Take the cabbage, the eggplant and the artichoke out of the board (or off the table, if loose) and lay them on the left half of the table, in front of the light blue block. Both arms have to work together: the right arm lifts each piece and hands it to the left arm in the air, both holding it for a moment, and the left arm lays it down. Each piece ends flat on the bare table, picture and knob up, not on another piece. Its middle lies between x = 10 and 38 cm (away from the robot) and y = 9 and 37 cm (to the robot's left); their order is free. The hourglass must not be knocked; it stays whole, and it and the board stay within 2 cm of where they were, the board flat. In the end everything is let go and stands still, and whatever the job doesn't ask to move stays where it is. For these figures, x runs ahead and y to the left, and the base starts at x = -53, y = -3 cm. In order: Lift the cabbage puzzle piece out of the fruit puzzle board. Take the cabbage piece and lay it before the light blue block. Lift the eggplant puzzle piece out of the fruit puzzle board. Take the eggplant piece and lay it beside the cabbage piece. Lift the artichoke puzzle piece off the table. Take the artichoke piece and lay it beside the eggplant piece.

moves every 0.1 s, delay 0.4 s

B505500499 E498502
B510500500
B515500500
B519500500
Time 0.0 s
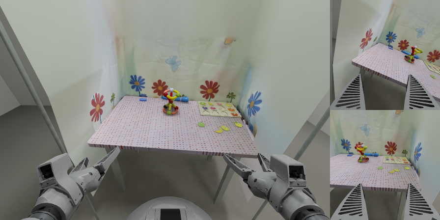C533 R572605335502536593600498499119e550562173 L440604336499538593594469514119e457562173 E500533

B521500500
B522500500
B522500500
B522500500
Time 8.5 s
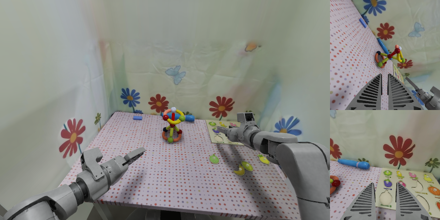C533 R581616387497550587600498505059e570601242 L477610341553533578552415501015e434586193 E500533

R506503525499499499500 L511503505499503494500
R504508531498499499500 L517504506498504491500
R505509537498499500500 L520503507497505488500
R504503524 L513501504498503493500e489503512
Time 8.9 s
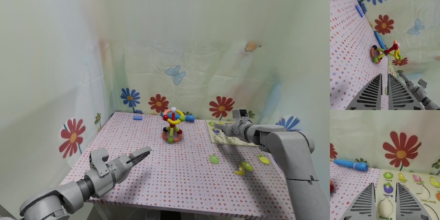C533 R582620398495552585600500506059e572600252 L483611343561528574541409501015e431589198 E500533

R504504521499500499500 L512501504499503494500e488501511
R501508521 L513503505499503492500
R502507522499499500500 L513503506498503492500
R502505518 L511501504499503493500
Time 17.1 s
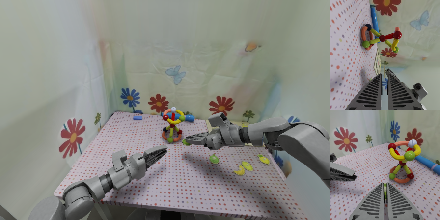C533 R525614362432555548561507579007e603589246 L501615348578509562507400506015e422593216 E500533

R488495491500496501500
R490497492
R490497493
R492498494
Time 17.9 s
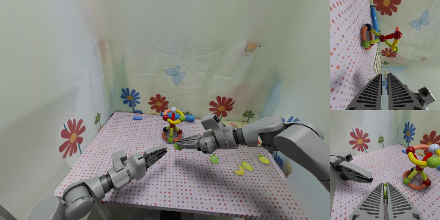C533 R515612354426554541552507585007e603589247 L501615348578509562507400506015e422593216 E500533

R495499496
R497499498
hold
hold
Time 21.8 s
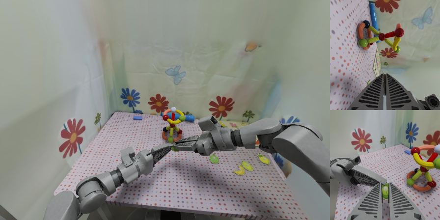C533 R512611351426554540552508585026e603589246 L508616353578509562507400506002e426596220 E500533

R524504512499510499500 L476497524498493501500
R527505518499511499500 L473498526497492501500
R529506521500511499500 L471499528497491502500
R531507522500512499500 L472499528497491502500
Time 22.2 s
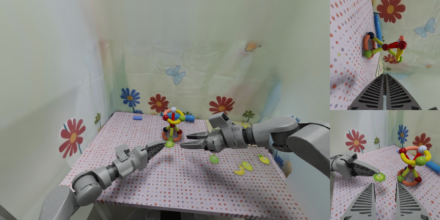C533 R523609354430554546558506581058e605588243 L499618361574513566509401510002e424596224 E500533

R531508521499513499500 L473498529497491501500
R530508521499513500500e496503499 L472498529497492501500
R530508522500512500500e497502500 L472499529497492501500
R530509522500512499500 L473499529497491502500
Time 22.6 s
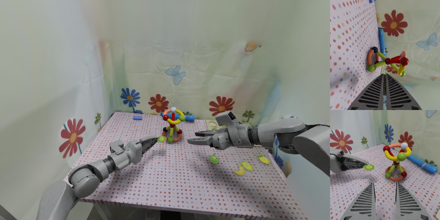C533 R534610361438555556569505572059e603590241 L489619371566519573511402515002e425597226 E500533

R530508522500512499500 L473499529497491502500
R530508523500512499500 L473500530497491502500
R531509523500512499500 L473502531497491502500
R530510522500512499500 L474502530497491502500
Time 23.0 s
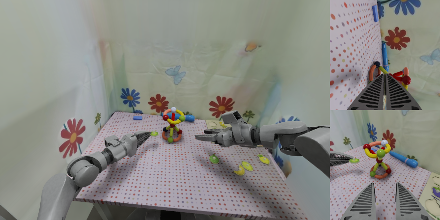C533 R546613370450556566581504559059e600591241 L479621382557524579512403522002e426598231 E500533

R528511522500512500500e493503505 L475502531497492502500
R527512522500512500500e493503506 L476503531496492502500
R527511522500512499500 L477503531496491502500
R526510522500512499500 L479502532497491502500
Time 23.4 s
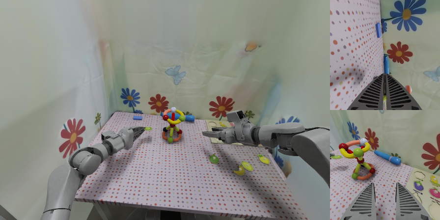C533 R559616379463556574590502544059e596594243 L469622393546530584512405528002e428599237 E500533

R527511522500512500500 L479503532497492502500
R526512522500511500500 L479503531497492502500
R515507514500507500500 L488500520498495501500
R508507514501505500500 L492504515499497500500
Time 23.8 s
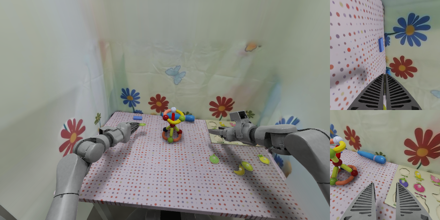C533 R570621388477557579596500528059e592595246 L459624405535536587512407534002e430599246 E500533

R508511516500505500500e499499507 L490510515
R509512516500505500500e500499509 L490510516499498501500
R509507515501504499500 L490507513
R506506511 L493504510500498500500
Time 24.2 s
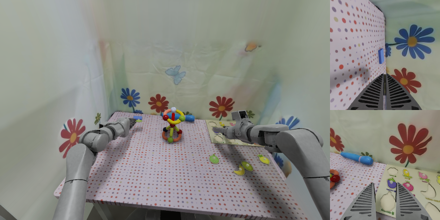C533 R579624395488557581599500515059e587597250 L453626414526540588510408538002e432599254 E500533

R503505509 L495506507
R501506508 L497507504
R499505507 L499506502
R500503505 L499505502
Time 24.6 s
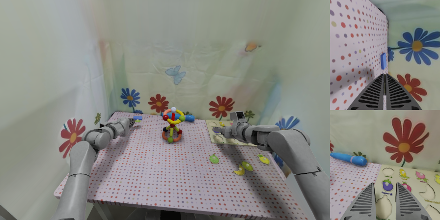C533 R582629400493557582600499510059e586597253 L449630419524541588510409540002e431597258 E500533

R500503505 L499505502
R499504505 L498505502
R499504505 L498504502
R499502504 L499503501
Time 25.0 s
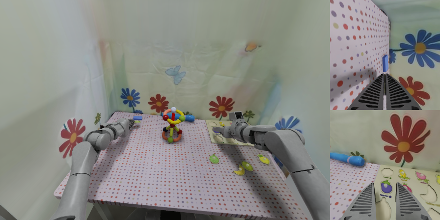C533 R583631403493556582600499509059e585596254 L448633421523541588510409540002e431597259 E500533

R500501502
hold
hold
hold
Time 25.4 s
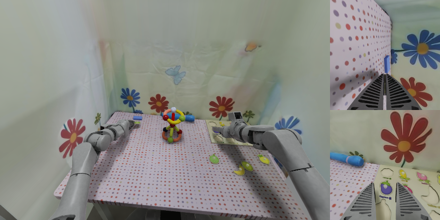C533 R583632405493556582600499509059e585596255 L448635421523541588509409540002e430597260 E500533

R499505504500500501495 L500503501
R499510507500500501495 L500507501
R499507506500500500490 L500506500
R499506505500500500490 L500505500
R499506506500500500490 L500505500
R499507506500500500490 L499506500
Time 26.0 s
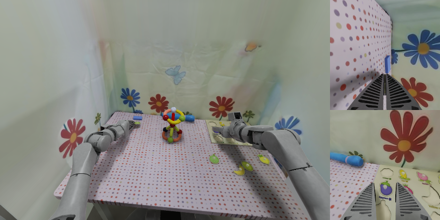C533 R583633406493556582600499509055e585596256 L448636421523541588510409540002e430597260 E500533

R498505505500500501490 L499505500
R498503503500500501490 L499503500
R498503502500500500494 L500502501
R498504503 L499503501
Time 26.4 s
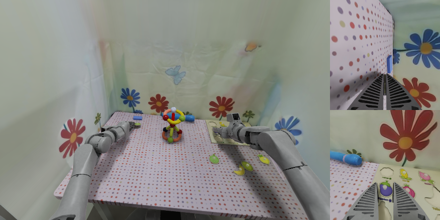C533 R583636408493557582600499509039e585596257 L448638421523541588510409540002e430597260 E500533

R499505503 L499503501
R499504503 L499503500
R499503502
R499501501500500501495 L500501500500500500514
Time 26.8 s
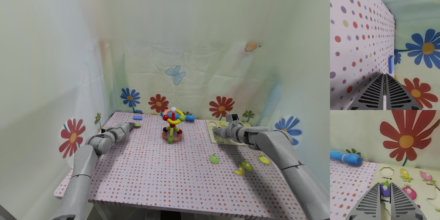C533 R583638409493557582600499509026e584596258 L448639421523541588510409540002e430597260 E500533

R499500501500500501495 L500500500500500500510
R499500501500500500490 L499500500500500500505
R499500501500500500490
R499500500500500500492
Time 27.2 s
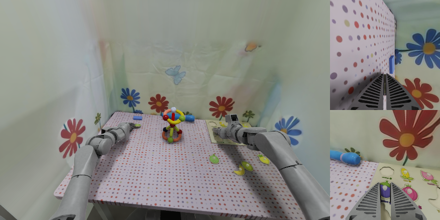C533 R583639410494557582600499509025e584596258 L448640421523541588510409540004e430597260 E500533

R499501500500500500495
R500501500500500500495
R500500500500500500495
R500501500500500500495
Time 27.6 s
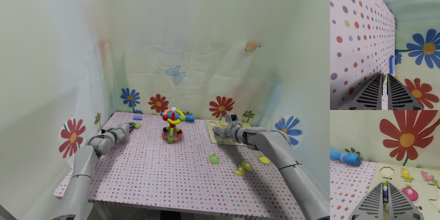C533 R583639410493557582600499509011e584596259 L448640421523541588510409540012e430597260 E500533

R500501500500500500495
R500501500500500500505
hold
hold
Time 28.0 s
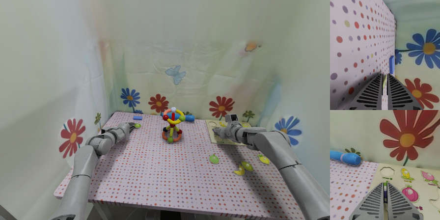C533 R583639410493556582600499509007e584596259 L448640421523541588510409540011e430597260 E500533

hold
R500491499 L495500493
R499481499 L490500487
R495471494500498501500 L484495479
R490467489500496501500 L481490474
R491475490500497500500 L486491479
R485486484500494500500 L498488480499500500505
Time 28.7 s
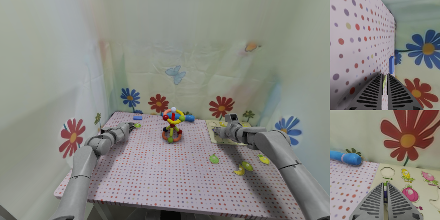C533 R582637410493557582600499509007e584596259 L447640420523540588510409539011e429597259 E500533

R479489477500490501500 L505482478499500500505
R478491474499489501500 L508479477
R480492474499490500500 L515485476501503499500
R479492474499490501500 L523490475503506498500
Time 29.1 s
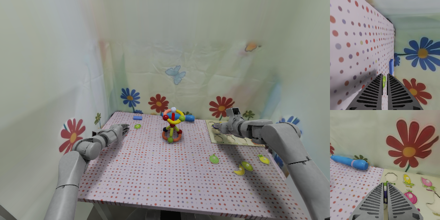C533 R578627406489556582599500514007e586595258 L441636412523541588510409540012e427598251 E500533

R478493473499489501500 L527494473503507498500
R487496483499493500500e516494490 L516497482501504498500
R486496484500494500500 L516496483502505498500
R481493481500492500500 L522493478503507498500
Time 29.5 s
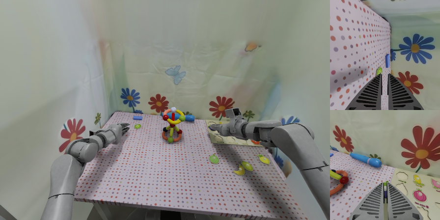C533 R570623398478556580597501526007e591594254 L444629405524540588511409539015e429599244 E500533

R475492476500489501500 L527492473503509497500
R486494485500493501500 L516496483502505498500
R485495485500493501500 L515497483502505499500
R478493481500491501500 L522494478503507498500
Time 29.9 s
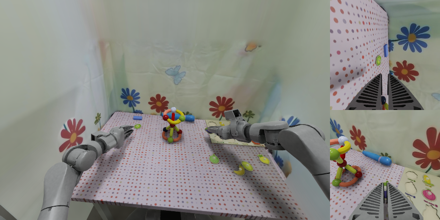C533 R561621389467557576592502538007e597592249 L453626395534536587511407534015e429599236 E500533

R474492477500489501500 L527493473504509497500
R484494486500493501500e512493496 L516497483502505498500
R484495487500494500500 L515497483502505499500
R479494483500492500500 L522494479503508498500
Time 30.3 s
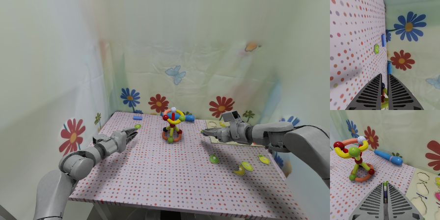C533 R555620383459556572588503547007e601590246 L460624389541532585512405530015e428599231 E500533

R471494477500489501500 L528494473504509497500
R482496485500493501500 L517498483502505498500
R482497485500493501500 L518499482502506499500
R475495481500490501500 L524496478503508498500
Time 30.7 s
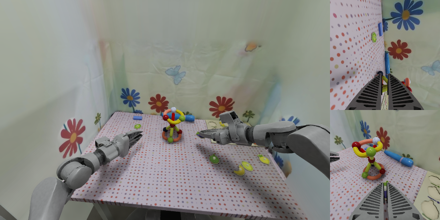C533 R547617377451556567582504557007e605588244 L468622381550527582512404525015e426598227 E500533

R470494478500488501500 L529496473503509498500
R483495487500493501500 L518499483501505499500
R483494488500494501500 L518499482502506499500
R475494482500491501500 L524498477503508498500
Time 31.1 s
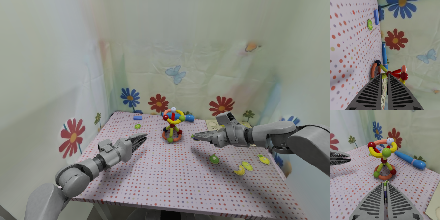C533 R537616369442555560574505567007e607586243 L477619372559521578511402518015e424596223 E500533

R470493479500489501500 L528500473503509498500
R482494489500493500500 L518501483502505499500
R485494491501494500500 L515501485501505499500
R483495488500493501500 L517500483502506499500
